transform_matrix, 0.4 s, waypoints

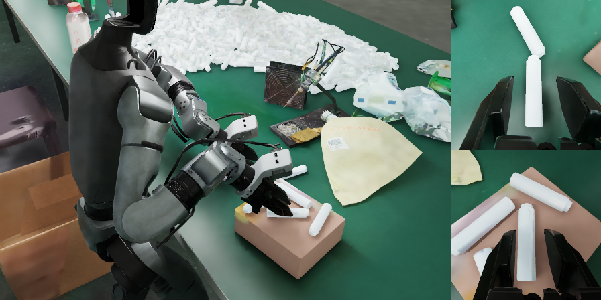R 197 -293 88, 64 -40 -65, -52 -85 1, 27. L 249 -113 41, 65 -39 -65, -51 -86 0, 40. Camera -211 -748 693, 40 68 -61, 86 -51 0
right matrix: 0.561 -0.523 0.642 0.197 -0.333 -0.852 -0.403 -0.293 0.758 0.012 -0.652 0.088; gripper: 0.027
left matrix: 0.558 -0.515 0.651 0.249 -0.337 -0.857 -0.390 -0.113 0.758 -0.002 -0.652 0.041; gripper: 0.040

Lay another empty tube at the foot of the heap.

right matrix: 0.559 -0.524 0.642 0.197 -0.338 -0.852 -0.401 -0.293 0.757 0.007 -0.653 0.120
left matrix: 0.559 -0.515 0.650 0.249 -0.336 -0.857 -0.390 -0.113 0.758 -0.001 -0.652 0.041; gripper: 0.042
